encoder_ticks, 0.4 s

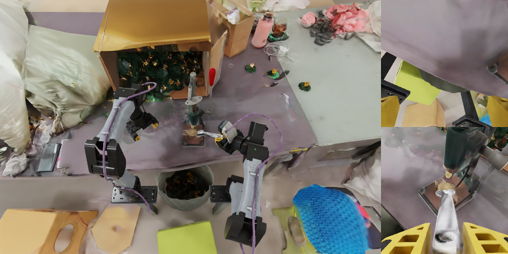R joints -16 42 42 -55 -48 -53, 201 -159 216, 57 61 -55, 77 -63 10, 24. L joints -7 89 81 -86 9 -47, 244 170 183, -8 -15 -99, 64 -77 6, 75. Camera -192 -19 1002, 49 -2 -87, -1 -100 1
1868,2523,2524,1424,1501,1444,24,1965,3060,2967,1075,2153,1517,75

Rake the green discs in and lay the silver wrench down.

1611,2737,2643,1090,1395,976,0,2034,2954,2954,1149,2016,1750,75
